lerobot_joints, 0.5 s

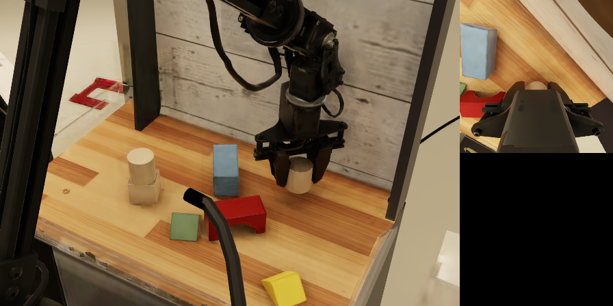R joints -11 26 10 1 55 -55, 350 -61 36, -1 1 -100, 69 -72 -1, 28. Camera -124 -241 456, 69 38 -62, 49 -87 0
{"j1.pos": -10.6, "j2.pos": 25.6, "j3.pos": 10.3, "j4.pos": 1.5, "j5.pos": 54.9, "j6.pos": -55.2, "grip.pos": 54}

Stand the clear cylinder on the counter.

{"j1.pos": -12.1, "j2.pos": 28.3, "j3.pos": 9.5, "j4.pos": 1.5, "j5.pos": 52.3, "j6.pos": -57.9, "grip.pos": 0}
